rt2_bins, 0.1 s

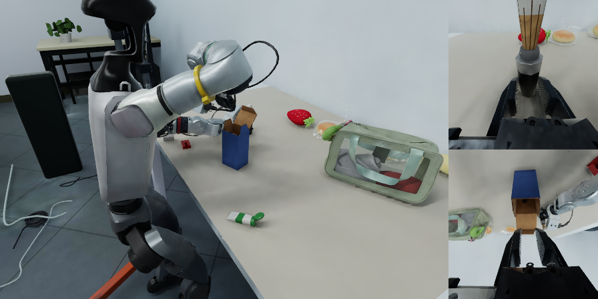R 269 -1 209, 52 18 -84, -33 94 -1, 23. L 450 176 30, 97 9 -24, 9 -100 -1, 30. Camera -60 -638 483, 38 77 -50, 90 -45 0

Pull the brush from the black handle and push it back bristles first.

0 128 128 128 128 128 128 174 128 128 130 128 128 128 255
